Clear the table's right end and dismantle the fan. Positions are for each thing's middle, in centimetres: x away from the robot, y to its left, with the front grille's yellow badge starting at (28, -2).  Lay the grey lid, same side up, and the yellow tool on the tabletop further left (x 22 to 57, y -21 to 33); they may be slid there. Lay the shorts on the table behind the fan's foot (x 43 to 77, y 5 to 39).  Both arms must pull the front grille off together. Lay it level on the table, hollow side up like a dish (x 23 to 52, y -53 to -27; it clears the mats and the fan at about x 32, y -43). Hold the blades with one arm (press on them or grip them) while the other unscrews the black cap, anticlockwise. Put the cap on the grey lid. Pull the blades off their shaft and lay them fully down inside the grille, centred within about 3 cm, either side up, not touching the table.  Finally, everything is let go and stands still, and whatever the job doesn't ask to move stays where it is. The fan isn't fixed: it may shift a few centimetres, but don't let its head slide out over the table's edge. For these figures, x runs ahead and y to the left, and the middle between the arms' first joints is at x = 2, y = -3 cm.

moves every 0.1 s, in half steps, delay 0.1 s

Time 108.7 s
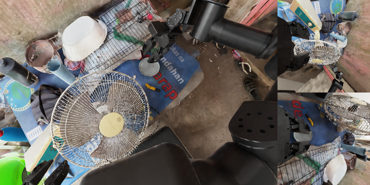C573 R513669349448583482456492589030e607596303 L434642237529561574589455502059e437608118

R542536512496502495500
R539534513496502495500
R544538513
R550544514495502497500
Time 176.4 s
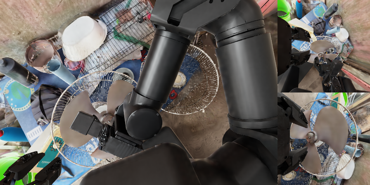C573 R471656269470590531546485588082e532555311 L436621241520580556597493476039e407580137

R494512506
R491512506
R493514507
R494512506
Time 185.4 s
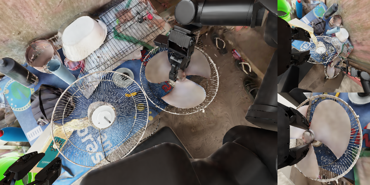C573 R554684330519597483565501576065e587572316 L436621241520580556597493476039e407580137

R502518501e488498504
R502514501e488496504
R503512502
R503512502
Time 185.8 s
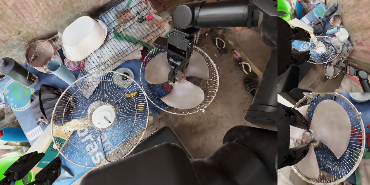C573 R553687331519597483565501576065e585573317 L436621241520580556597493476039e407580137

R504510500
R504510500
R502512501
R502512501
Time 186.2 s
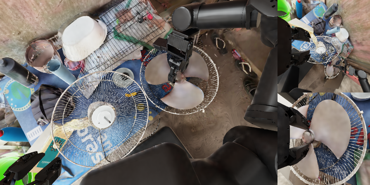C573 R553689330519597483565501576065e585573317 L436621241520580556597493476039e407580137

R503508502
R503504502
hold
hold
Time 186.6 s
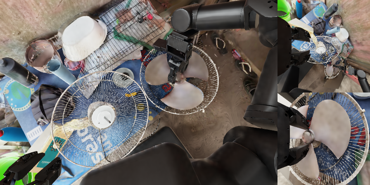C573 R554690330520597483565501576065e585574317 L436621241520580556597493476039e407580137

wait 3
R500500500500500500516
R500500500500500500516
R500500500500500500514
R500500500500500500508
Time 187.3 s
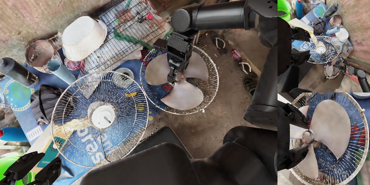C573 R554690330519597483565500576075e585574317 L436621241520580556597493476039e407580137

hold
hold
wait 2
R500476500
R500452500
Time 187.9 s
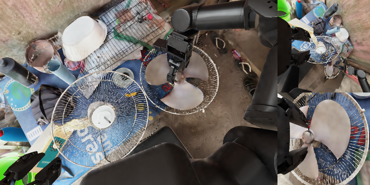C573 R554688330520597483565500576081e585573317 L436621241520580556597493476039e407580137

R499426502
R500414500
R499408502
R499408502
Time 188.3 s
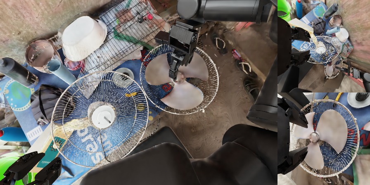C573 R554675330520596482565501576081e588568315 L436621241520580556597493476039e407580137

R501422503
R501434503
R502464501e494470494
R501486503e492482497
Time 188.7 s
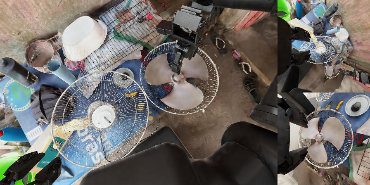C573 R553660331519597483565501576081e590561313 L436621241520580556597493476039e407580137

hold
hold
hold
hold
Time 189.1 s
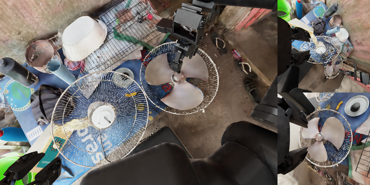C573 R554660331519597483565500576081e590559313 L436621241520580556597493476039e407580137

hold
hold
hold
hold
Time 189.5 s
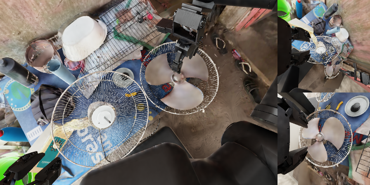C573 R554660331519597483565500576081e590559313 L436621241520580556597493476039e407580137

hold
hold
hold
hold
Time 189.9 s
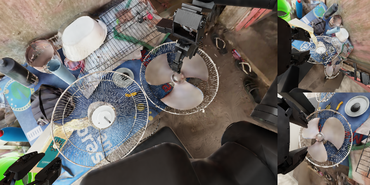C573 R554660331519597483565500576081e590559313 L436621241520580556597493476039e407580137

hold
hold
hold
hold
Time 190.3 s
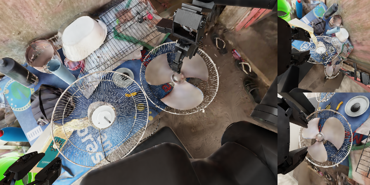C573 R554660331519597483565500576081e590559313 L436621241520580556597493476039e407580137

done
